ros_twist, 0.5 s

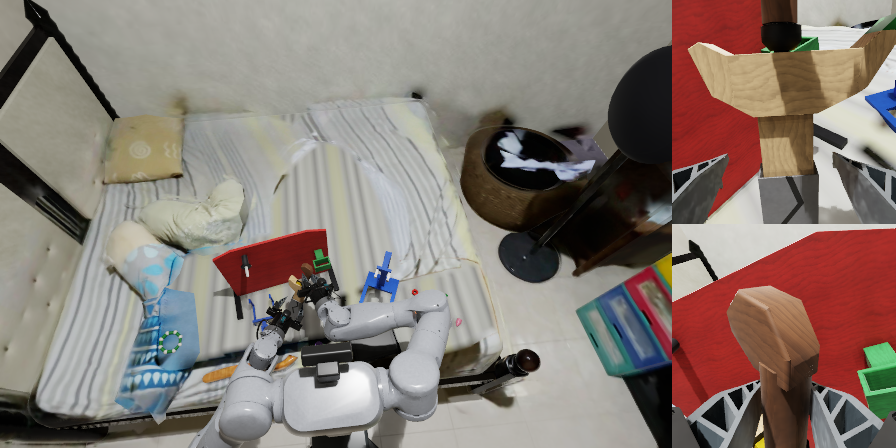R 452 65 338, 89 38 -26, 26 -88 -40, 23. L 381 128 239, 83 -38 -41, -50 -83 -25, 67. Camera -106 -20 1524, 55 -4 -84, -10 -99 -2

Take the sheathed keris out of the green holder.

right_twist: {linear: {x: 0.000, y: 0.000, z: 0.000}, angular: {x: 0.00, y: 0.00, z: 0.00}}
right_gripper: {position: 0.000}
left_twist: {linear: {x: 0.061, y: -0.036, z: -0.037}, angular: {x: -0.08, y: 0.00, z: 0.02}}
left_gripper: {position: 0.064}
